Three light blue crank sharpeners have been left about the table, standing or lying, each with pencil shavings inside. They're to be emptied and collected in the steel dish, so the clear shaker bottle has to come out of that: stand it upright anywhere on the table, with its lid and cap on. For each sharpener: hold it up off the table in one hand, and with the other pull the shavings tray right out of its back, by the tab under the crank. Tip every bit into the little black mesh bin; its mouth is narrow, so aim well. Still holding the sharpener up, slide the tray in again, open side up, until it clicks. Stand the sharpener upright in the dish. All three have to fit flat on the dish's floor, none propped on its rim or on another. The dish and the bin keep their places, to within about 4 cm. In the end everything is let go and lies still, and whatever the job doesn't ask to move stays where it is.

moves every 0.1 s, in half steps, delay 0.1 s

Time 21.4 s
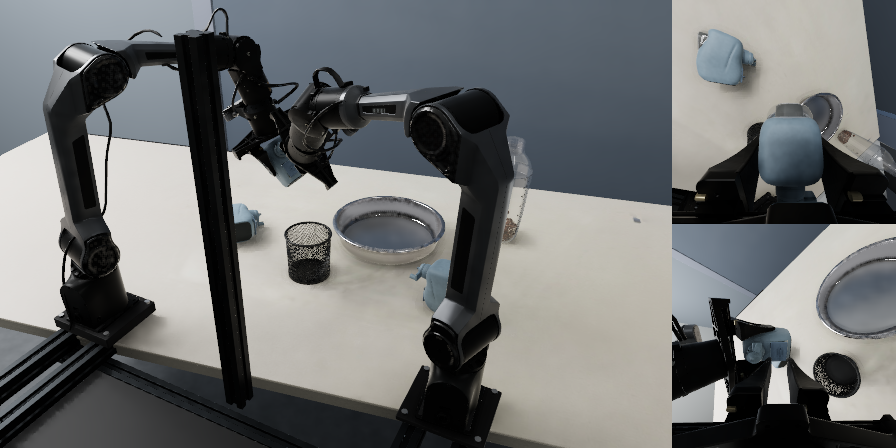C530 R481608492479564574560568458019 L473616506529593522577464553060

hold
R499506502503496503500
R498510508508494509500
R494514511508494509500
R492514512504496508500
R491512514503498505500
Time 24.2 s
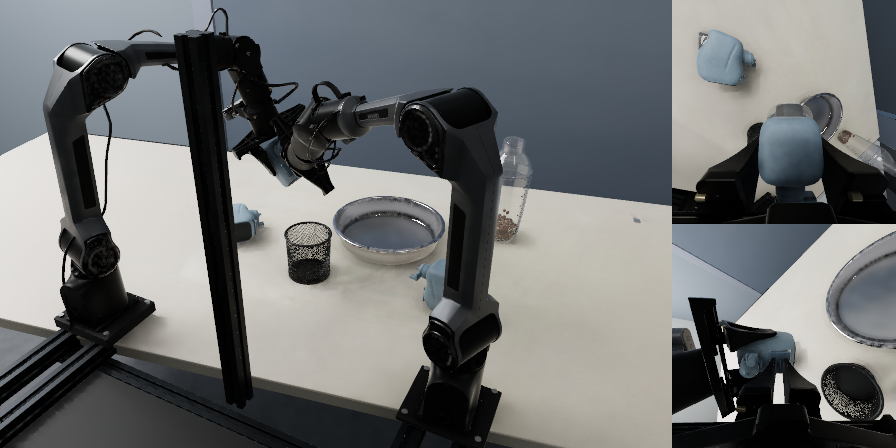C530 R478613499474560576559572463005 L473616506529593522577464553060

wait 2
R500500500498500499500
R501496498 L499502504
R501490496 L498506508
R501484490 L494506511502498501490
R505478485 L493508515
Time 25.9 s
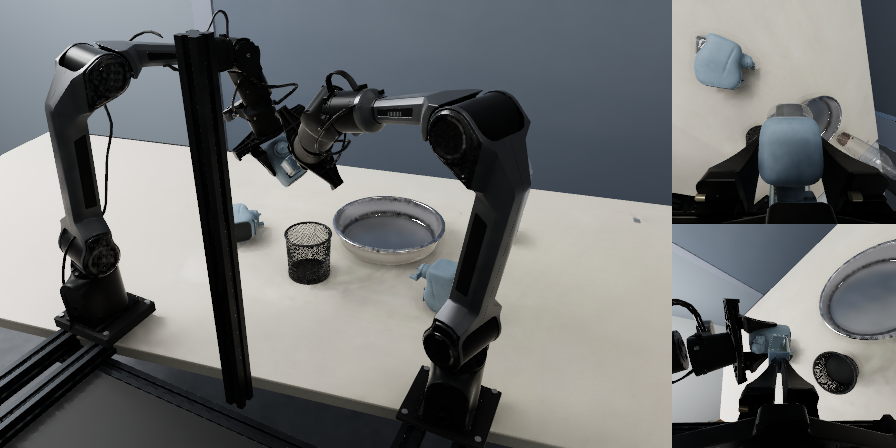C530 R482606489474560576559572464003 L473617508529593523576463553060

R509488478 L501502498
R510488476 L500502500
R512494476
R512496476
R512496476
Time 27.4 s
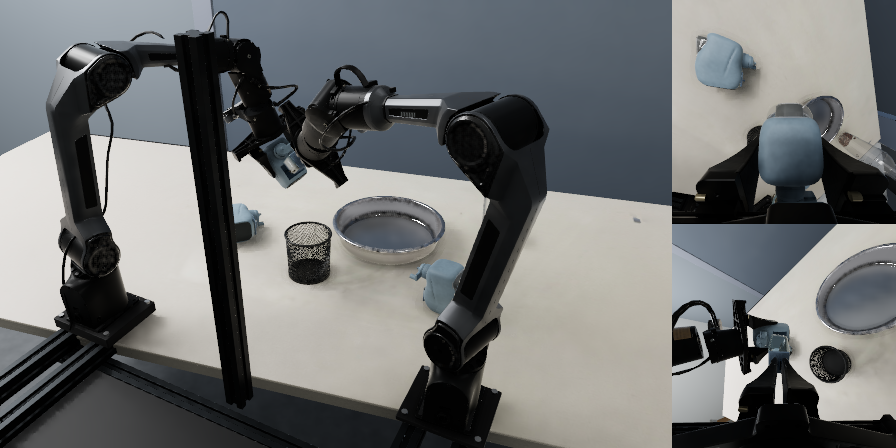C530 R484602484474560576558572463003 L473618508528593522577464553060

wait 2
R505496491 L496502499498500499490
R508492482496500499497 L493504496494500498490
R517514472485504500497 L489504494494500498490
R523538467477506499497 L490506493492500498490
R527558462471506499497 L492506491
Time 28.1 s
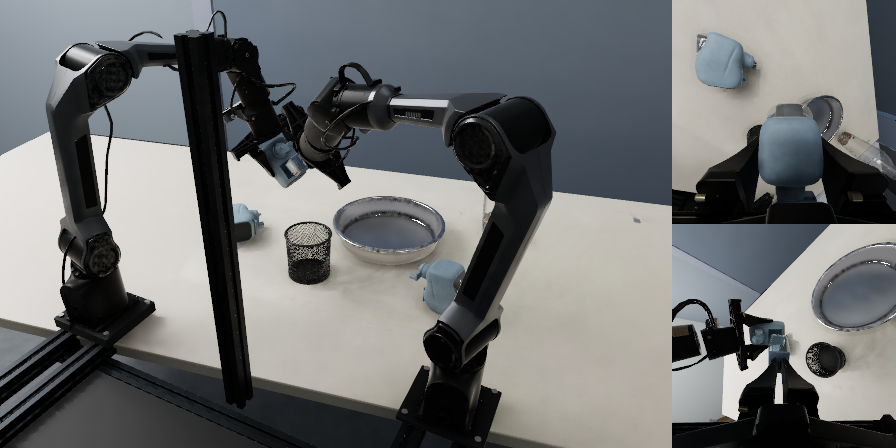C530 R486602481475563574558571459003 L472618508530593520576464554060

R528570458465506497497 L492504491
R525558466471504497497 L494504492
R521540473477502499497 L494504494
R513522485487500500497 L495504494
R508508494 L495504494
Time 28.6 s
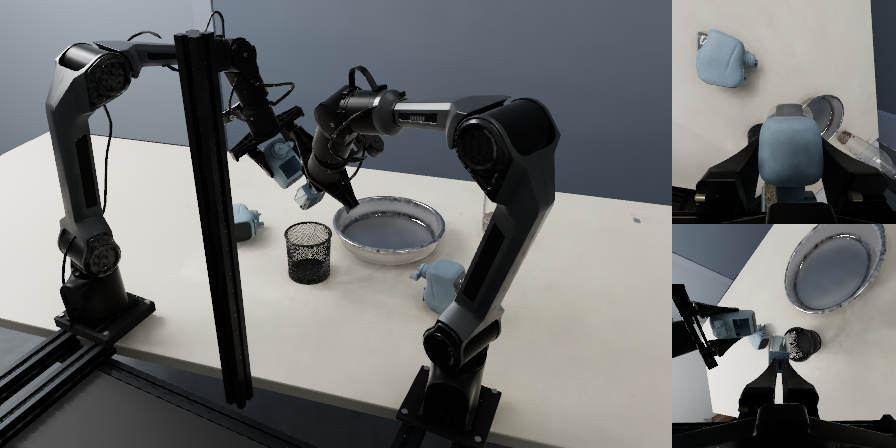C530 R489613473477576561557561446003 L472618508530593518576464554060

R506502500 L495502494
R506502502 L497500497
R505502504
R505502504
R503500503
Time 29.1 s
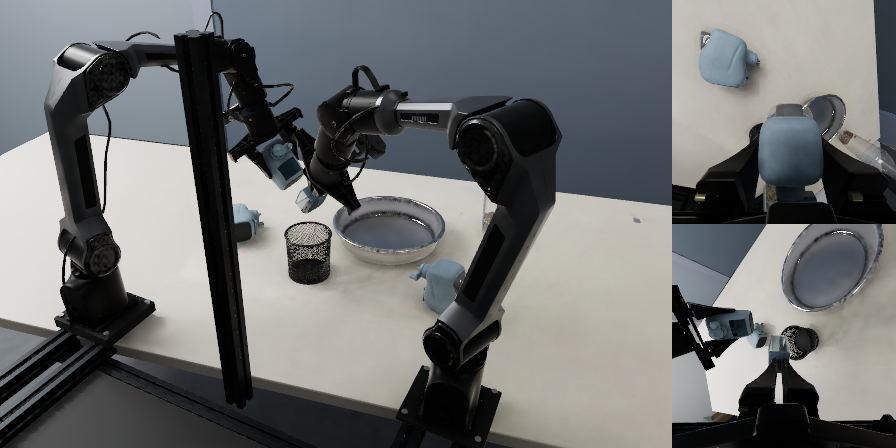C530 R490614472476577559557560444003 L471619507530594518576465555060

hold
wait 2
R497512501502494494497
R493524502504488489497
R491548503507480483497
R485566508510474480497
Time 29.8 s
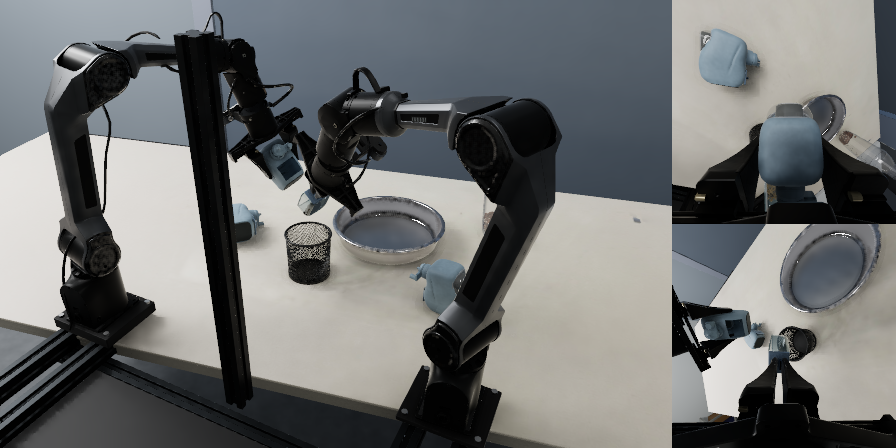C530 R491615472477578559559559445003 L471619507530594518576465555060

R485558508514468475497
R486538506515464473497
R488516505519448460497
R488504505523432446497
R491502503527416433497
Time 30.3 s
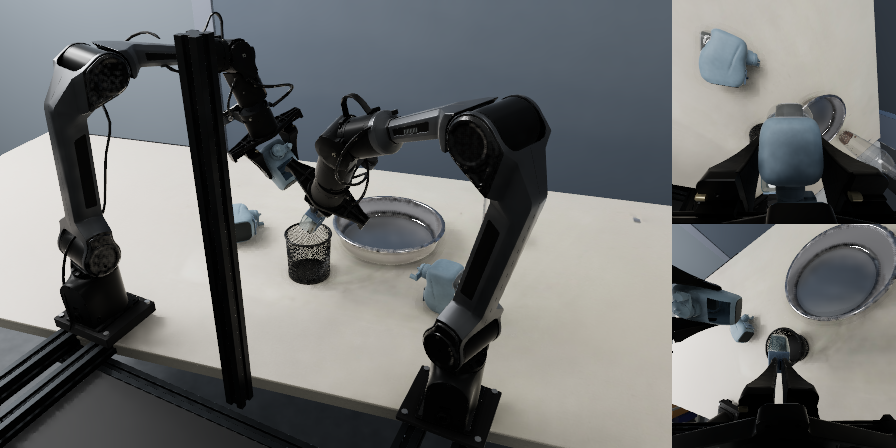C530 R490624473478577560581548467003 L471619507530594518576465555060

R491504501532406424497
R494506500532402418497
R491502501534400418497
R491498503534398418497
R489498501534398418497
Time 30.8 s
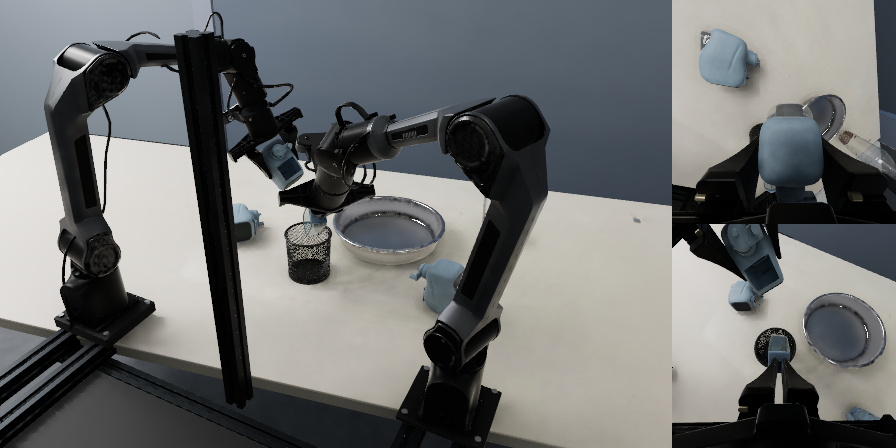C530 R490625473480578560595500531003 L471619507530594518576465555060

R489496501534398418497
R489494501535398421497
R487492500535398423497
R487492500532402424497
R489492501529414436497
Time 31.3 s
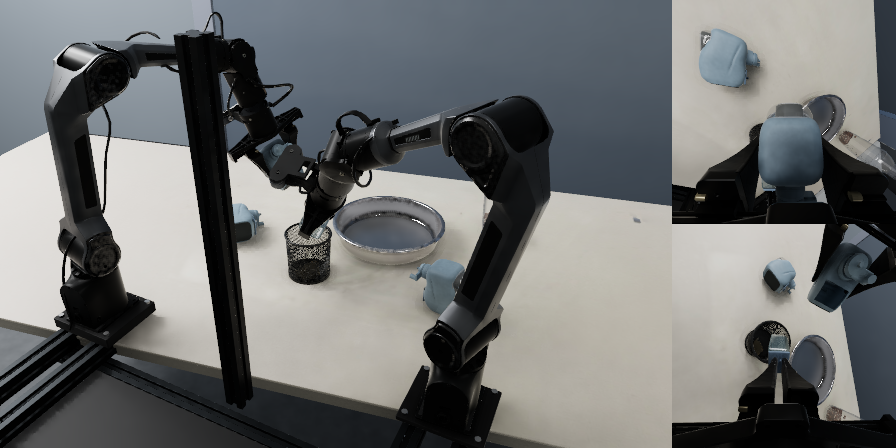C530 R489626472480577561538449577003 L471619507530594518576465555060

R494494500526426445497
R494494500518448462497
R494494500515462473497
R493494502509480486497
R493494502506488495497
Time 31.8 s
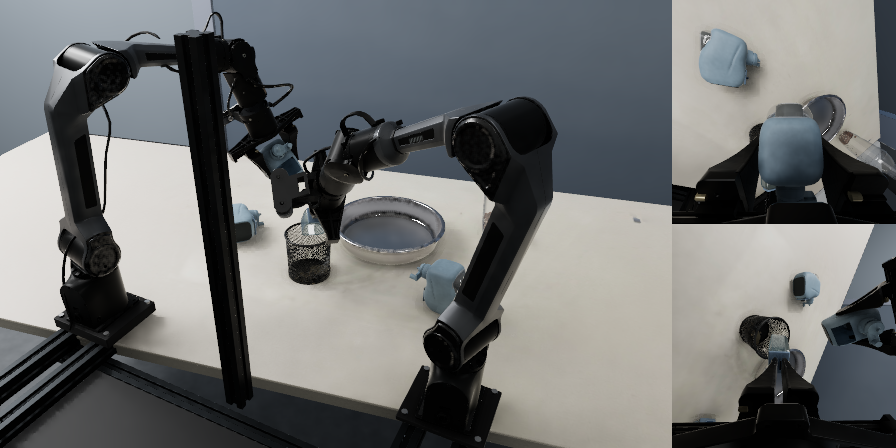C530 R489626472479577561485436575003 L471619507530594518576465555060

R493494502504494501497
R493494502
R493494502
R493496502
R496496501
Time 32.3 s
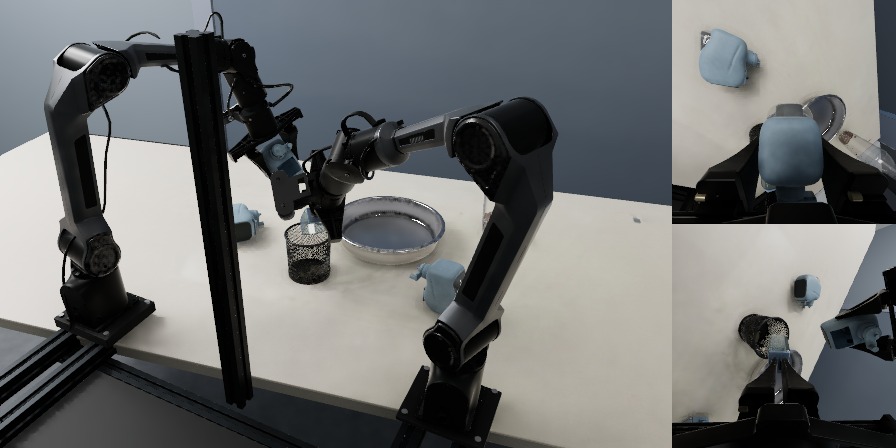C530 R489626472479576561481435574003 L471619507530594518576465555060

R496498501
hold
hold
hold
hold
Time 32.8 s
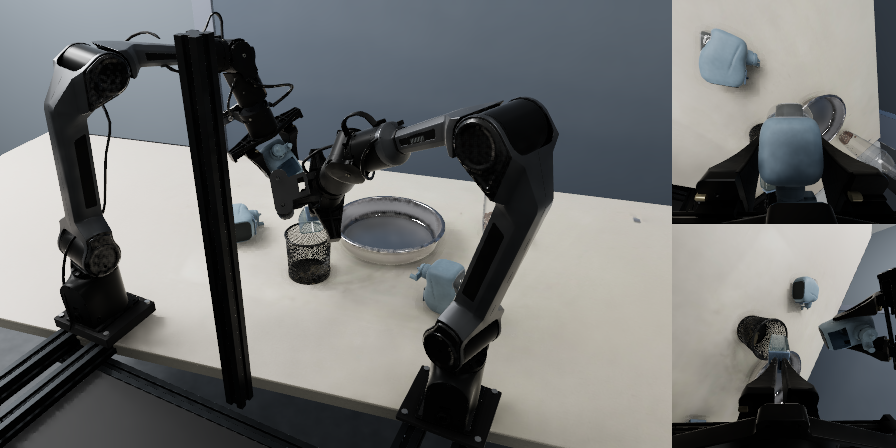C530 R488625472477575562482434573003 L471619507530594518576465555060

R500496500496510507497
R501494498493518515497
R501486498487536529497
R501480498480552542497
R500470500475574559497
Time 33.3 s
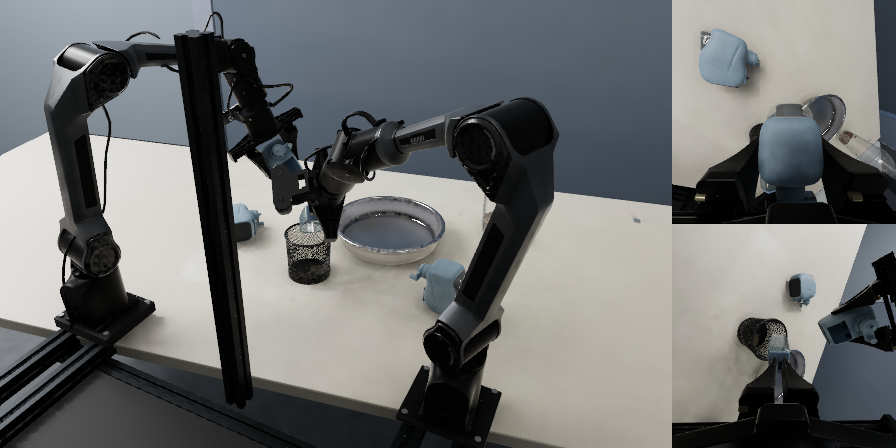C530 R489625473478576562496436577003 L471619507530594518576465555060

R498462499471588573497
R498458499466600582497
R498458499465604585497
R496460499462606587497
R492464498463604585497
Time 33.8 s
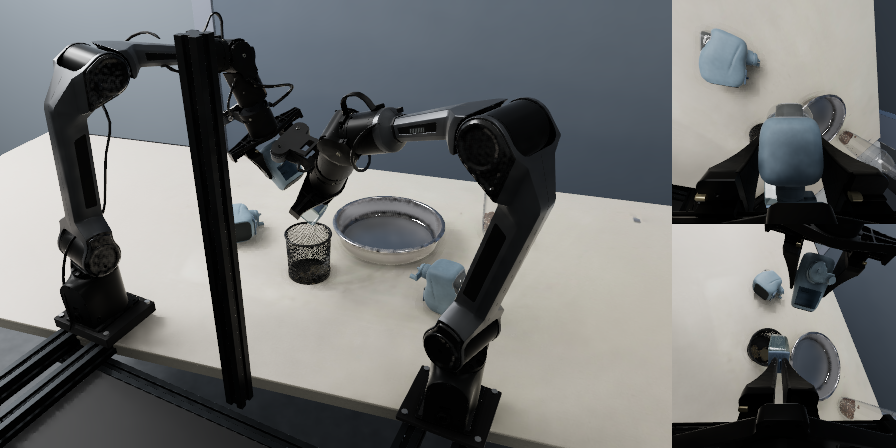C530 R489618473478576561569468564003 L471619507530594518576465555060

R489462501462602582497
R486464504460598580497
R483462507460590575497 L501498498
R482458509461582570497 L501498496
R486456512465572564497 L504496495
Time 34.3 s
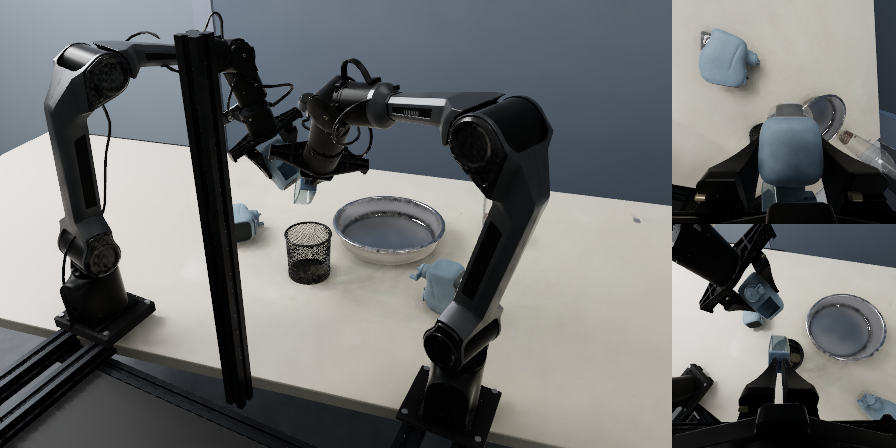C530 R486609475476577559596527503003 L471619507530594518576465555060

R485454514467564559497 L504496493
R485458520471554552497 L504496495
R484462524473546546497 L504494493
R486482531482530532497 L504496495
R485500535486516519497 L503496497
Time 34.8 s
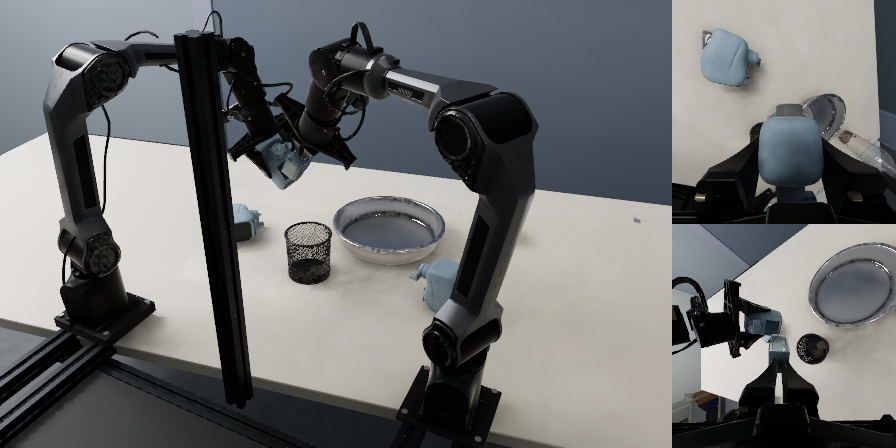C530 R484599480471577557571557459003 L471618507530594518576465555060

R489512530491506508497 L503498499
R488514524 L503498499
R491508514 L503498499
R491500508
R492496506
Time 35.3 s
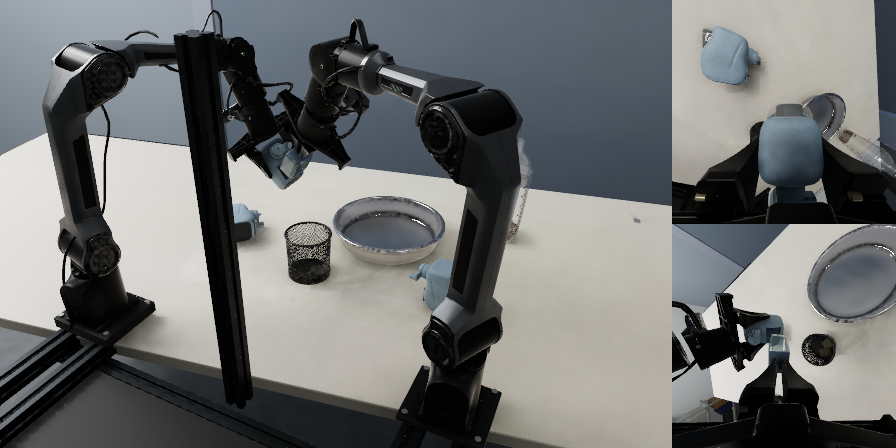C530 R483601484470579554565558452003 L471618506530594518576465555060

R490496505
R491496503
R491496503
R493498502
R495498503
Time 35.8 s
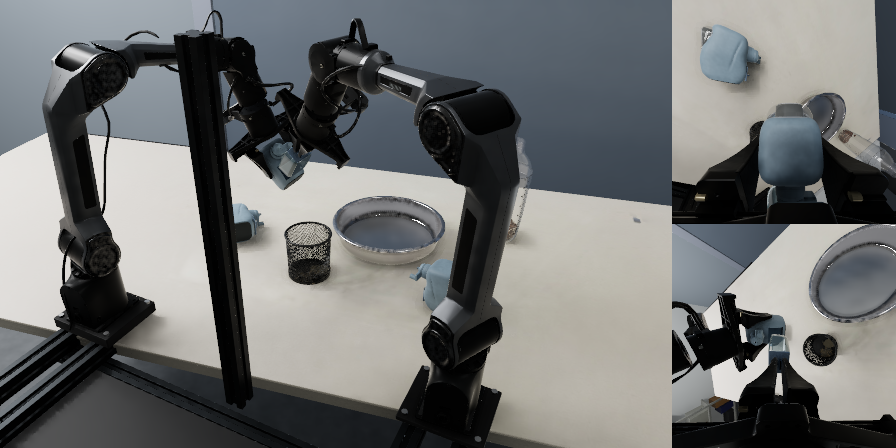C530 R482601485470578554565559452003 L471618506530594518576465555060

hold
hold
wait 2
R501504504
R501506511
R498506512
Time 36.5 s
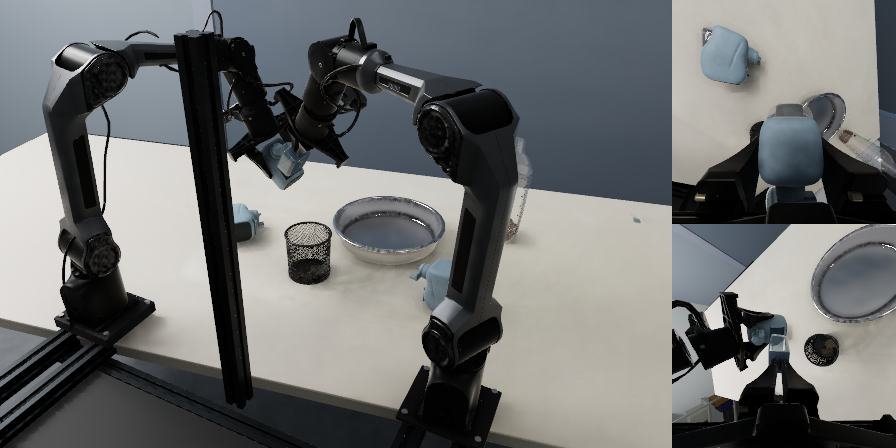C530 R482601485469578554566559453003 L471618506530594518576465555060

R496506513
R496506511
R498504508
R499502504
hold
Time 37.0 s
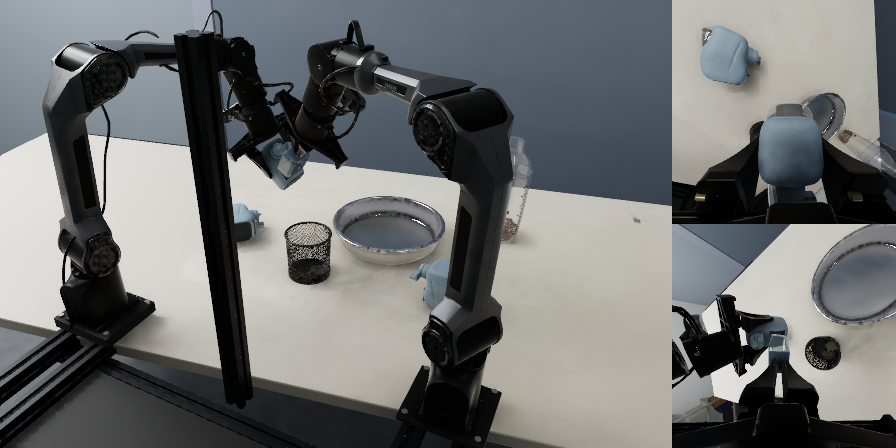C530 R482602487469578554566558452003 L471618506530594518576465555060

hold
R497498503
R494496506
R491494508
R492494506
R496498505
R498498506
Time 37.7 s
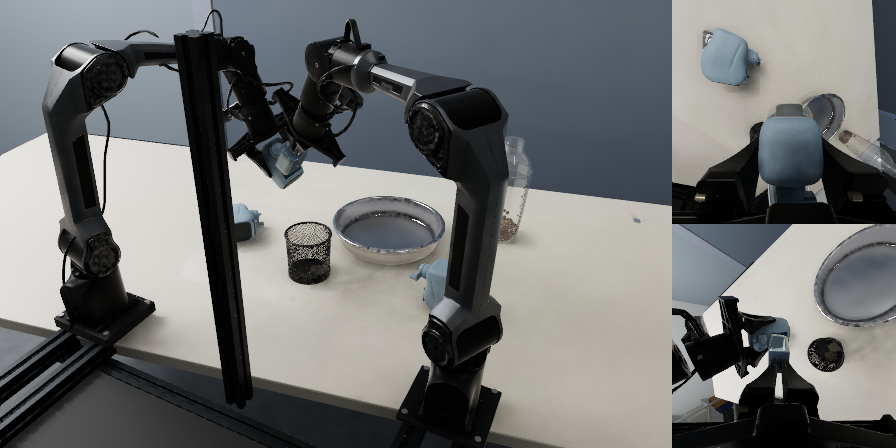C530 R480602489469578554566559452003 L471618506530594518576465555060

R500498506
R501498509
R505498512502502501497
R507498513 L503502497
R508500513503502503497 L503502497
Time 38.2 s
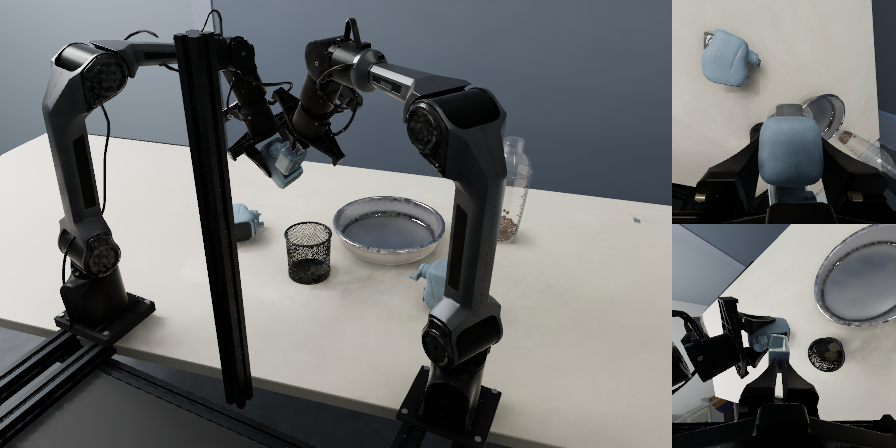C530 R481602490469579553565558452003 L471618507530594519576465555060

R507500511
R504502508505500504497
R504504508507502504497
R502508507511504506497
R501510504513506504497
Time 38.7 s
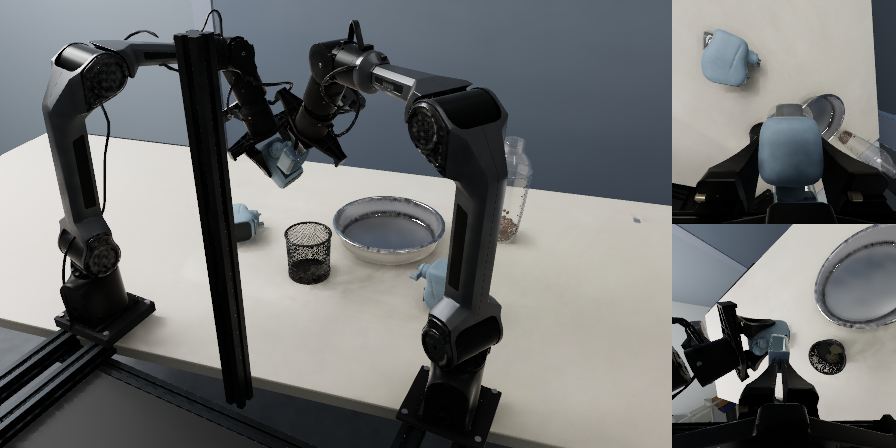C530 R481602491468577555564560452003 L471618507530594519576465555060

R499514504516508503497 L503500497
R498516506516508501497 L503500497
R496516505517508499497 L501498496
R494518506517510499497 L503498497
R496516507513508498497 L504498495
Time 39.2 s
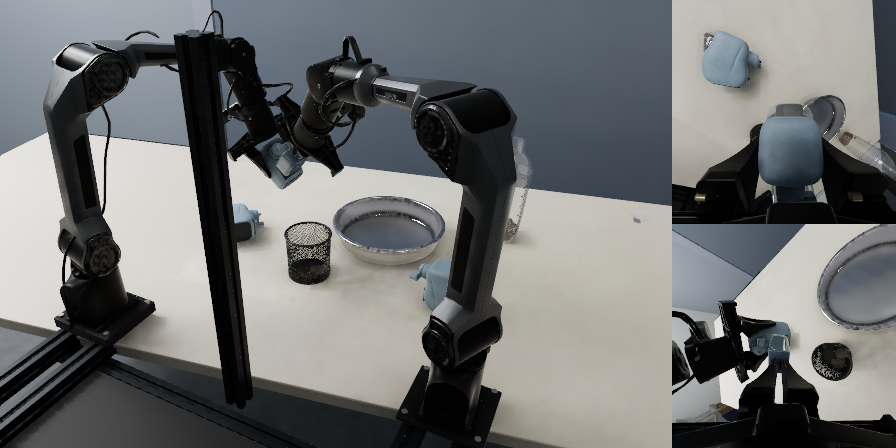C530 R481604490469572562561565455003 L471618507529594519576465555060

R498512508509506499497 L504496495
R500510506 L504496493
R502510507 L504496493
R502508507 L504498493
R502508507 L504496493
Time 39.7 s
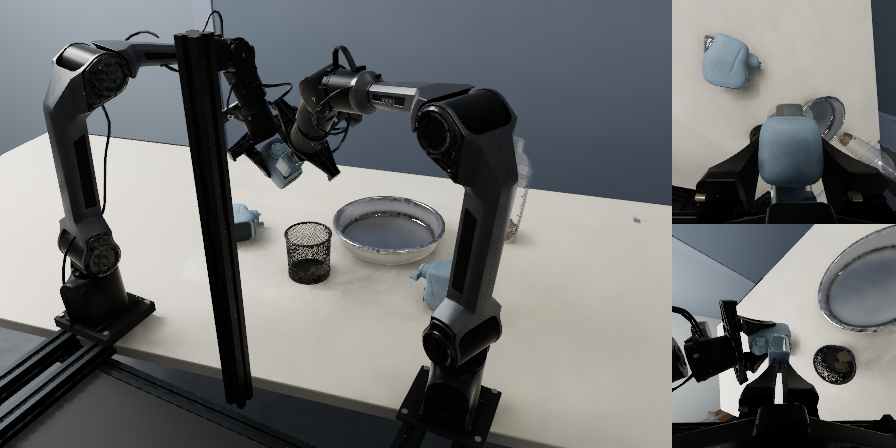C530 R480605490471569566560567456003 L471618508529594519576465555060

R502508507 L504498495
R500508506 L504498495
R501508504 L504498493
R501508504 L504498493
R501508504 L504498493
R501508504 L504498493
